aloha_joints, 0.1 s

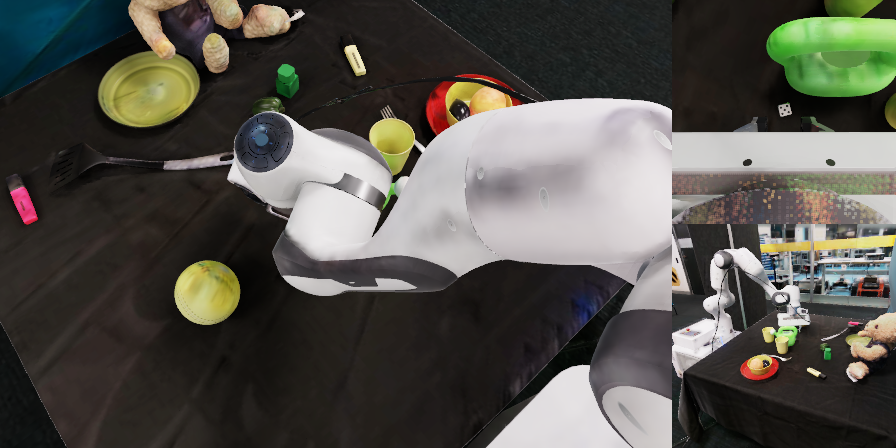R joints -2 14 7 -125 -30 143 -43, 575 17 58, 14 -28 -95, -90 -44 0, 36. Camera 244 245 761, 35 -30 -89, -64 -77 1
[-0.041, 0.237, 0.118, -2.184, -0.518, 2.497, -0.754, 0.45]

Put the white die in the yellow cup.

[-0.043, 0.261, 0.110, -2.182, -0.533, 2.514, -0.745, 0.45]
